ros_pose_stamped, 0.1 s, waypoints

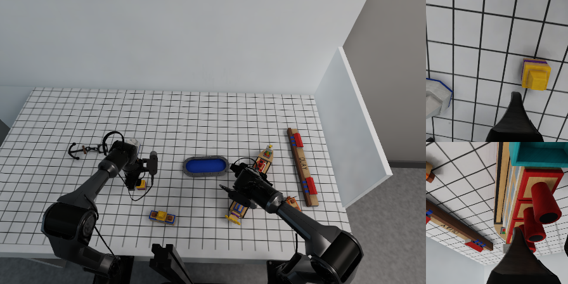R 289 -173 178, 46 -23 -86, 47 88 2, 43. L 305 252 92, 7 4 -100, -99 -11 -8, 51. Camera -101 -35 988, 54 0 -84, 3 -100 2
right_pose: {position: {x: 0.2887, y: -0.1731, z: 0.1781}, orientation: {x: 0.239, y: 0.934, z: -0.054, w: 0.259}}
right_gripper: {position: 0.0434}
left_pose: {position: {x: 0.3055, y: 0.2518, z: 0.0922}, orientation: {x: -0.744, y: 0.667, z: -0.014, w: 0.038}}
left_gripper: {position: 0.0514}

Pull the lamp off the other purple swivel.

right_pose: {position: {x: 0.2868, y: -0.1751, z: 0.1760}, orientation: {x: 0.236, y: 0.937, z: -0.063, w: 0.250}}
right_gripper: {position: 0.0431}
left_pose: {position: {x: 0.3054, y: 0.2538, z: 0.0842}, orientation: {x: -0.739, y: 0.673, z: -0.010, w: 0.025}}
left_gripper: {position: 0.0516}
